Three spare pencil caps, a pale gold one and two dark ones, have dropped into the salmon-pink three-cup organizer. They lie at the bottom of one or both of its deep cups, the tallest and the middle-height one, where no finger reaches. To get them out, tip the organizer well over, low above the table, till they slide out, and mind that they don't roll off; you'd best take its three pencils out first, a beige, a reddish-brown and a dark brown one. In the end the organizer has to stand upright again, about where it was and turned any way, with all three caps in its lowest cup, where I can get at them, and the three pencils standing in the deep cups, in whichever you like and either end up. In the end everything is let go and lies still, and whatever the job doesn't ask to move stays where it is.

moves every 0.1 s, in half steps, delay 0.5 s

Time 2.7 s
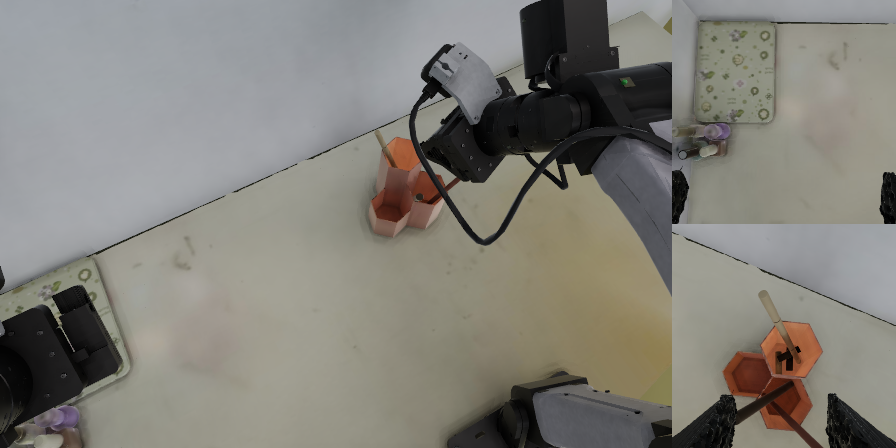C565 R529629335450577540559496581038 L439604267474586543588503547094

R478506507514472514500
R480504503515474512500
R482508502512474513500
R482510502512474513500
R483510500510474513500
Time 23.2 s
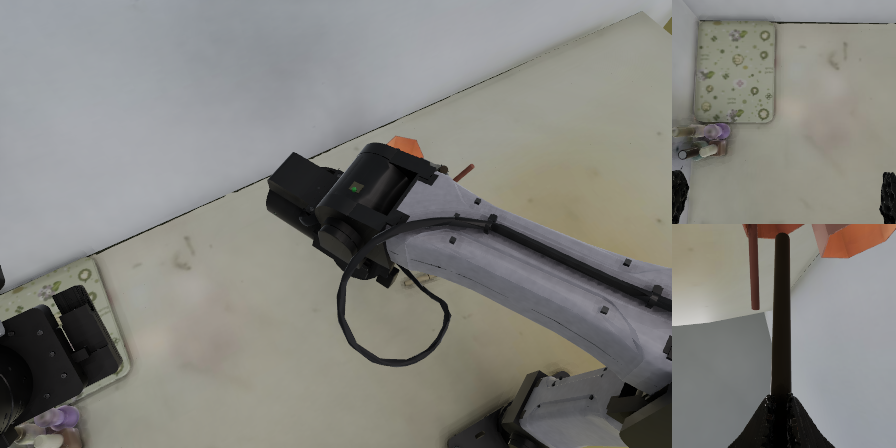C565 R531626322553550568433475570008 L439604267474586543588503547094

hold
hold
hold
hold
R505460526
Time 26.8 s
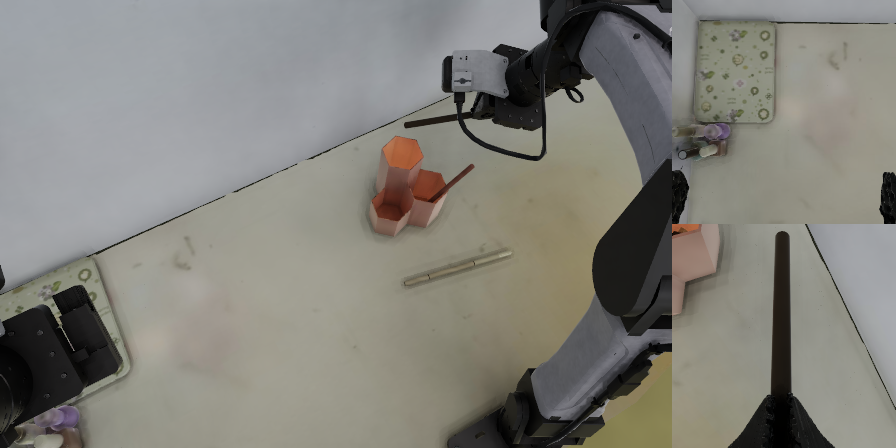C565 R551647357466591523510479597008 L439604267474586543588503547094

R491576507494510554494
R490568505495508545494
R489556506499506536494
R493548508502504529494
R494544504501502524494
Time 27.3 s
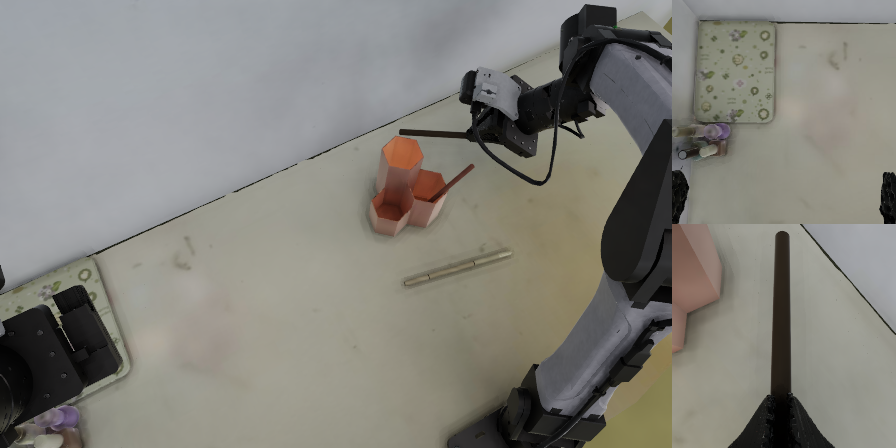C565 R552661357441579519523493597008 L439604267474586543588503547094

R495538502501502520494
R496538499502502518494
R496538499502502516494
R497542497501502515494
R497538497499502514494
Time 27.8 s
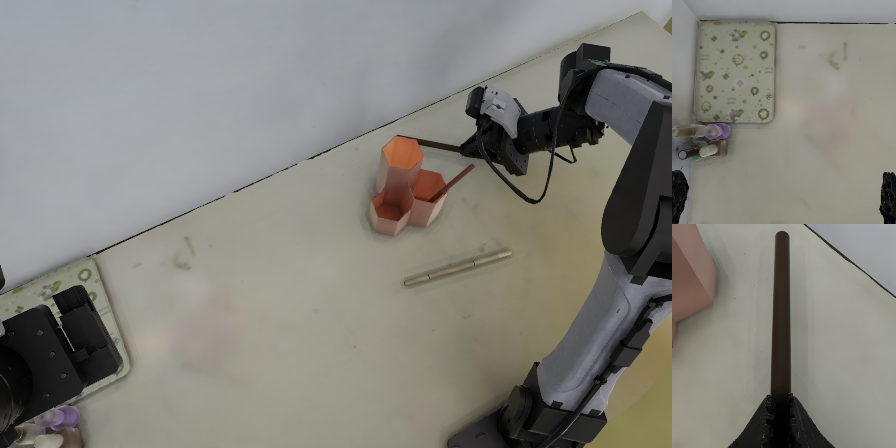C565 R551669357431570519527500596008 L439604267474586543588503547094

R497538497499502514494
R497538497499502514494
R498536495499502514494
R498532495499502514494
R496528494499502514494
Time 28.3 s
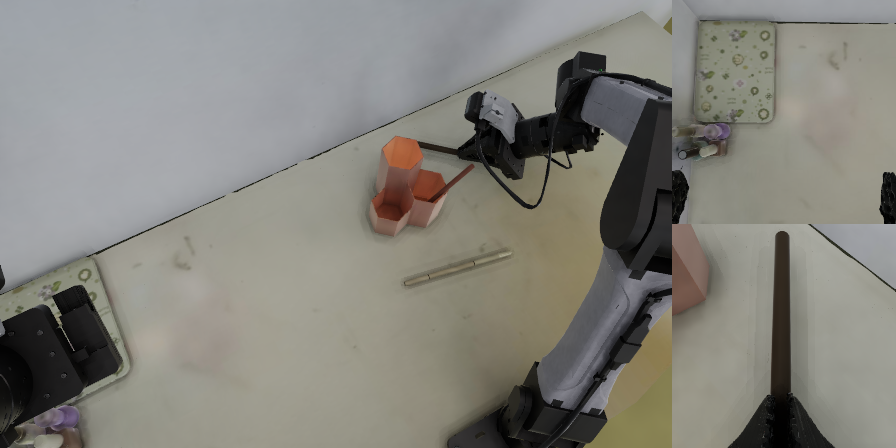C565 R551672358431569520527499596008 L439604267474586543588503547094

R496526494499502514494
R497526492499502514520
R497526492499502514520
R498520495498502512515
R498510499501500509500
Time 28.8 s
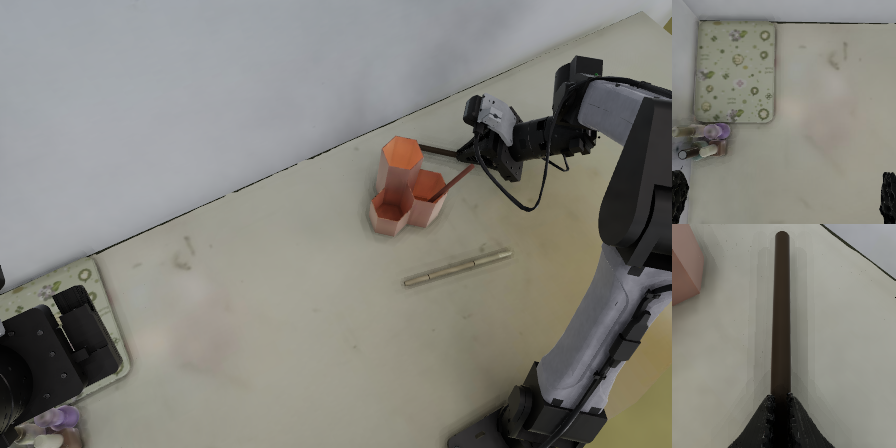C565 R551674358431569520527499596008 L439604267474586543588503547094

hold
R497496501
hold
hold
hold
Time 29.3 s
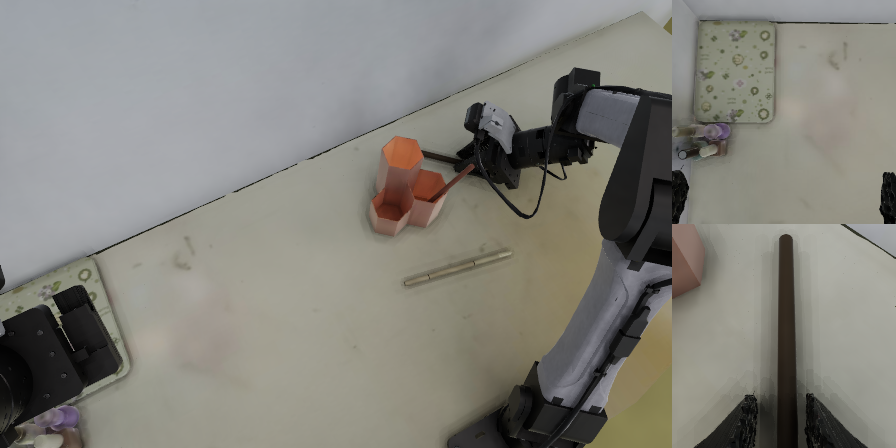C565 R551677357427565520528502596027 L439604267474586543588503547094

hold
hold
hold
hold
hold
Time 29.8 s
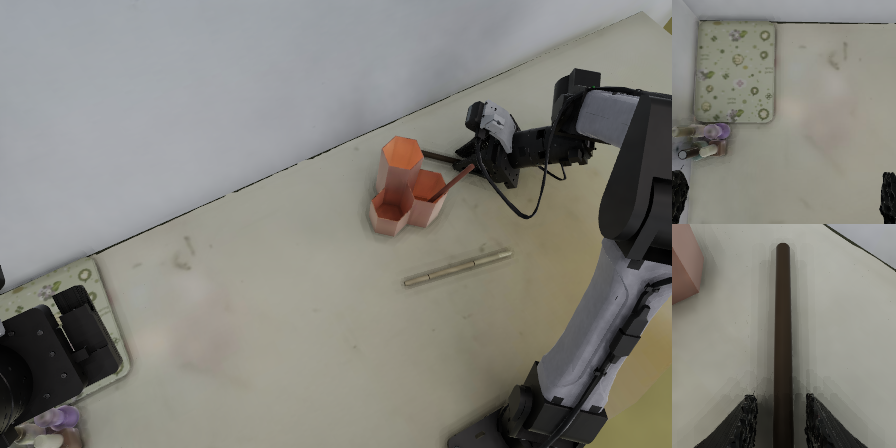C565 R551677357426564521528501596027 L439604267474586543588503547094

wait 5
R507456494496502500500
R514410492496504500500
R525382484489516506500
R534356485489526511500
R531356469483536515500
R523366457477540521500
R508384441473542526506
R499400425468542528506
R491418419468540528506
R487428428474536524500
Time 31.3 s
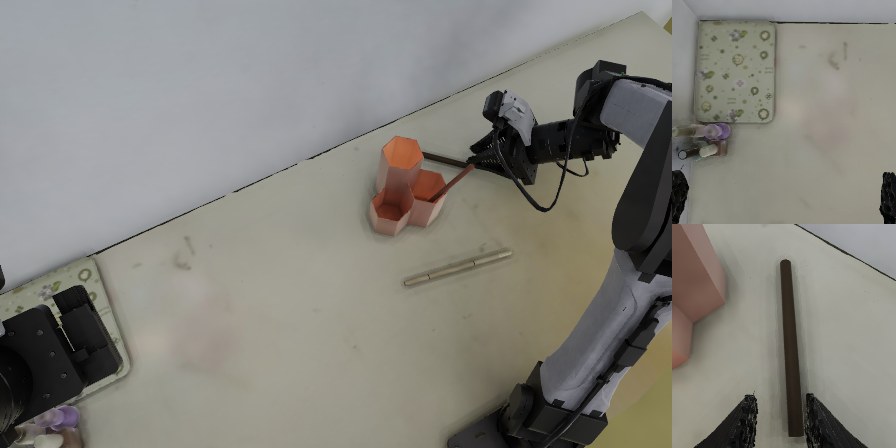C565 R556664353426563523537510592027 L439604267474586543588503547094

R485440440479532522500
R487452463485522516500
R482464474489518513500
R479472477491516512500
R475474475494516510500
